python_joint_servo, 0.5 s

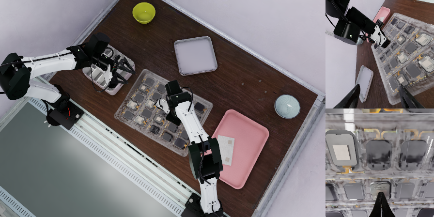R joints 53 127 101 -62 0 -43, 261 -59 28, 1 1 -100, 99 11 1, 1. L joints -15 74 38 -8 54 95, 256 191 154, 18 -89 -42, -62 22 -75, 64. Camera -17 -179 1175, 23 16 -96, 58 -81 0
right.servo_j([0.921, 2.220, 1.755, -1.081, 0.001, -0.757])
right.gripper.move(0.001)
left.servo_j([-0.261, 1.298, 0.655, -0.146, 0.950, 1.656])
left.gripper.move(0.064)

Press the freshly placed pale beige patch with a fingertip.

right.servo_j([0.921, 2.101, 1.743, -1.078, -0.001, -0.757])
